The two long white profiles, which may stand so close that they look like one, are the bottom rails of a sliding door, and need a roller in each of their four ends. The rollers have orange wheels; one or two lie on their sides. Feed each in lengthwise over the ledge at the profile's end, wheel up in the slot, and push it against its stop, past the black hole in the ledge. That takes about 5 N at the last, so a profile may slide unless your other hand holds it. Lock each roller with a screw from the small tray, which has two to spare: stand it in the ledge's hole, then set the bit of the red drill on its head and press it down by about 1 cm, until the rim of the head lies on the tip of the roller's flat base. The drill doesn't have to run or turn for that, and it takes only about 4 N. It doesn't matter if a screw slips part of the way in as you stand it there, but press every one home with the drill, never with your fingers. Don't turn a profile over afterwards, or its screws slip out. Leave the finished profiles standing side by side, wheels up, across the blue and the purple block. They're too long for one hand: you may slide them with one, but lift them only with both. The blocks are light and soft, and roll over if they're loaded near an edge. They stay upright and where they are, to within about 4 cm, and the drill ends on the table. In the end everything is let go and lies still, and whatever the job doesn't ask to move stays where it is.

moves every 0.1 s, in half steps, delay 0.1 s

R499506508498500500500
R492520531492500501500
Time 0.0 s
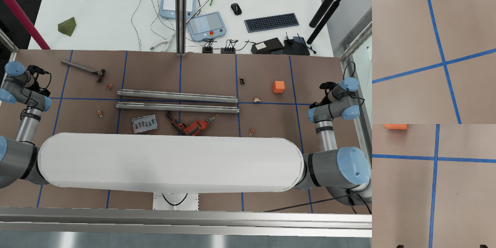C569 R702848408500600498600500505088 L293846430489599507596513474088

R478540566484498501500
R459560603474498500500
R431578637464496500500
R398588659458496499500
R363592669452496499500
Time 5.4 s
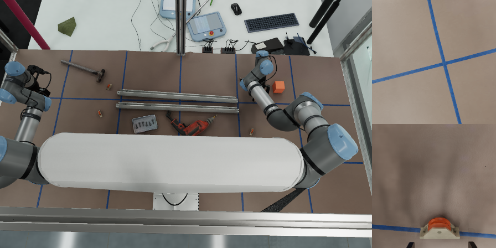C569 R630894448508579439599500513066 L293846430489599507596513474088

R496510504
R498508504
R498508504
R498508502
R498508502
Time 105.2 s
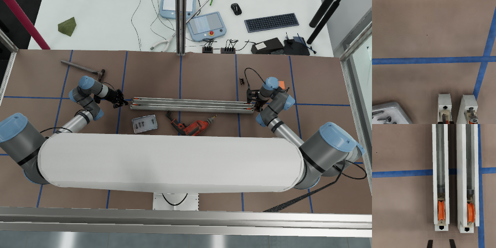C569 R622883429500600500503500600022 L411882435556583499503499600011

L498498506
hold
hold
hold
hold
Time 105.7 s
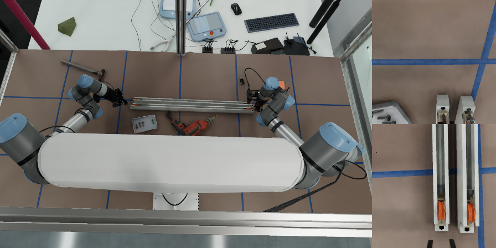C569 R622883429500600500503500600022 L411882436557582498503500600011

hold
L512508501502500498490
L530528500502500494490
L538538500502500494490
L536536498500500494490
L526526498
L516516497
L508510497
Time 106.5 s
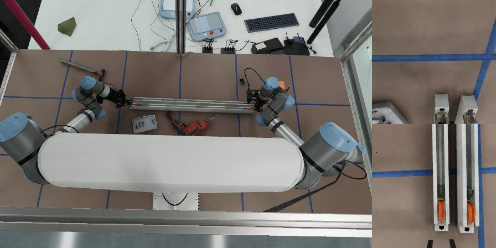C569 R622883429500600500503500600022 L415885436559581499502500600011

L504506498
L502504498
L502504498
L502504498
L502504496
L502502498
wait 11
L500502498
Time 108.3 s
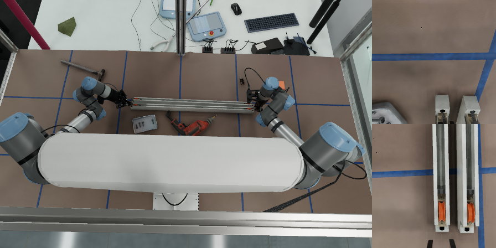C569 R622883429500600500503500600022 L416886436559580498503500600011

L502502498
L502504498
L502506498
L500508498
L500508500
L500508500
L500508500
L500508500
L500508500
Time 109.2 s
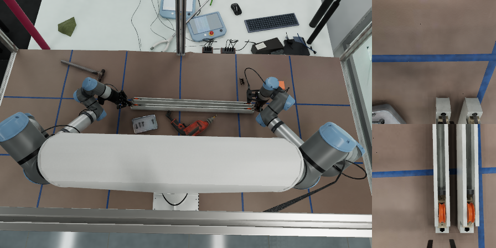C569 R622883429500600500503500600022 L416887436559580498503500600011

L500510502
L500508502
L500506502
hold
hold
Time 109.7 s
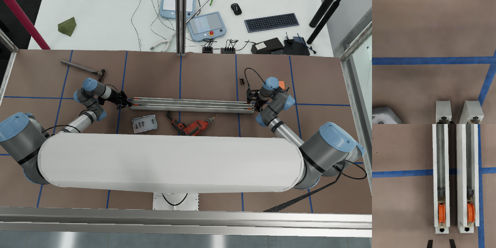C569 R622883429500600500503500600022 L416889436559580498502500600011

hold
hold
hold
L500498500500500500514
L500498500500500500513
